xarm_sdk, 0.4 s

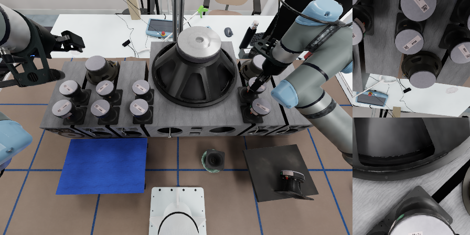R 540 -353 287, 0 0 -100, 71 -70 0, 81. L 516 341 496, 59 16 -80, -27 96 0, 87. Camera 165 11 811, 39 -1 -92, -1 -100 1
right.set_servo_cartesian([539.6, -353.0, 287.2, 179.9, 0.1, 45.5])
right.set_gripper_position(789)
left.set_servo_cartesian([516.1, 341.0, 495.9, -179.7, 37.3, -164.4])
left.set_gripper_position(847)

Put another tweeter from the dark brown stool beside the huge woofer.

right.set_servo_cartesian([539.7, -354.0, 283.1, 179.8, 0.2, 45.5])
right.set_gripper_position(398)
left.set_servo_cartesian([516.1, 340.9, 495.9, -179.7, 37.3, -164.4])
left.set_gripper_position(850)
